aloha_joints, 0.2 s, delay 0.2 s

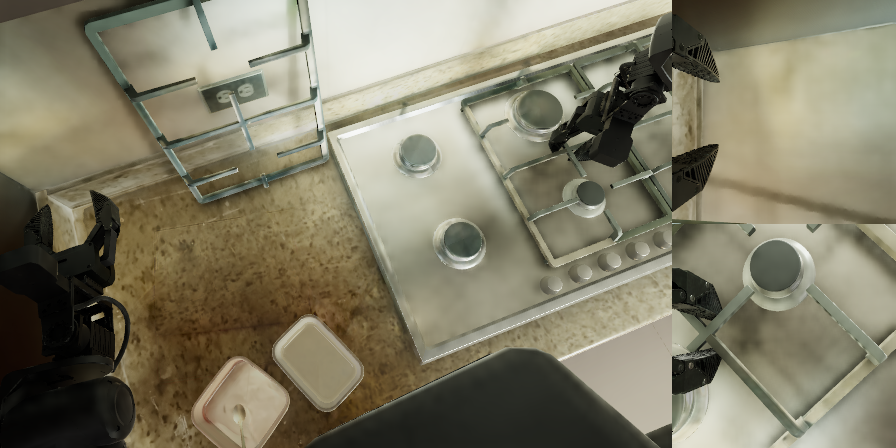R joints -81 -62 110 -40 29 -59 33, 393 -579 30, 0 0 -100, 71 71 1, 29. L joints 9 21 10 -127 24 36 8, 550 333 205, 97 4 -23, 4 -100 -4, 67. Camera 170 26 812, 30 -11 -95, -35 -94 0
[0.160, 0.372, 0.170, -2.210, 0.423, 0.635, 0.138, 0.70, -1.408, -1.087, 1.919, -0.692, 0.510, -1.033, 0.579, 0.31]

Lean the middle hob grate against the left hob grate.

[0.160, 0.372, 0.170, -2.210, 0.423, 0.635, 0.139, 0.70, -1.446, -1.118, 1.913, -0.733, 0.480, -1.048, 0.649, 0.00]
